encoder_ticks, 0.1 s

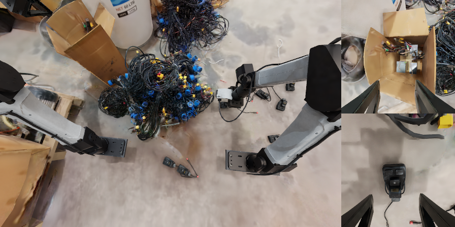R joints 7 124 54 -21 0 -81, 307 -285 74, 0 0 -100, 100 -3 0, 62. L joints 25 116 133 -80 18 65, 435 472 465, 52 -10 -85, -61 -74 -29, 49. Camera 49 -2 738, 23 7 -97, 10 -99 -4
2132,3460,2668,1814,2048,1128,62,2335,3364,3562,1132,2258,2785,49

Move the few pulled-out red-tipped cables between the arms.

2126,3459,2666,1809,2049,1119,63,2335,3364,3562,1132,2258,2785,50
